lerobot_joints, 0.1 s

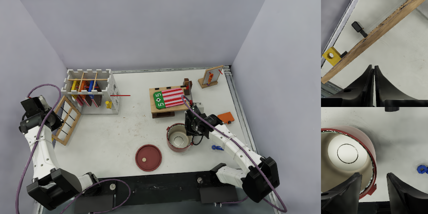R joints 28 71 54 -52 13 29, 228 -210 129, 43 -2 -90, -5 -100 0, 37. L joints 28 76 72 -52 -3 -6, 276 460 213, 47 32 -82, 57 -82 0, 0. Camera -99 -21 995, 49 -3 -87, -7 -100 -1
{"right_j1.pos": 27.8, "right_j2.pos": 71.0, "right_j3.pos": 53.9, "right_j4.pos": -52.1, "right_j5.pos": 12.7, "right_j6.pos": 28.5, "right_grip.pos": 43, "left_j1.pos": 27.7, "left_j2.pos": 76.2, "left_j3.pos": 72.1, "left_j4.pos": -51.5, "left_j5.pos": -3.0, "left_j6.pos": -5.7, "left_grip.pos": 0}

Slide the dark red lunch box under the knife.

{"right_j1.pos": 27.5, "right_j2.pos": 70.6, "right_j3.pos": 51.5, "right_j4.pos": -48.6, "right_j5.pos": 12.0, "right_j6.pos": 28.0, "right_grip.pos": 42, "left_j1.pos": 27.7, "left_j2.pos": 76.2, "left_j3.pos": 72.1, "left_j4.pos": -51.5, "left_j5.pos": -3.0, "left_j6.pos": -5.7, "left_grip.pos": 0}
